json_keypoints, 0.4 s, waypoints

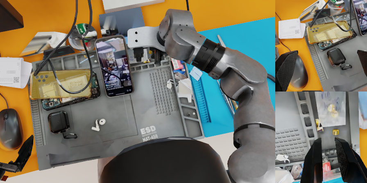R 314 -72 38, 2 22 -98, 98 -19 -2, 17. L 162 273 173, 74 -33 -59, -38 -92 4, 82. Camera 104 18 698, 17 -4 -98, -21 -98 0
{"right": {"points": [311.5, -98.5, 155.0, 295.6, -68.5, 38.3, 332.3, -75.5, 37.5]}, "left": {"points": [73.6, 312.8, 243.9, 142.5, 226.1, 174.9, 181.6, 320.4, 171.1]}}

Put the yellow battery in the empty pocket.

{"right": {"points": [322.3, -97.1, 155.3, 308.3, -67.0, 38.5, 345.2, -74.1, 38.3]}}
